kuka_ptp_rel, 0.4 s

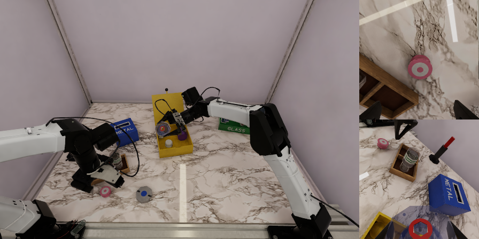R joints 39 140 120 -30 -60 -80, 366 67 138, -27 88 -39, 73 45 51, 61. L joints -41 75 50 -66 -3 68, 152 282 82, 2 5 -100, -95 31 -1, 81. Camera -163 4 643, 76 -1 -65, 0 -100 2

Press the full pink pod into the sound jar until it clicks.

R: GRIP(19.7)
L: PTP_REL {A1 -0.39, A2 -0.20, A3 -1.75, A4 1.84, A5 0.40, A6 -0.25}
L: GRIP(81.5)
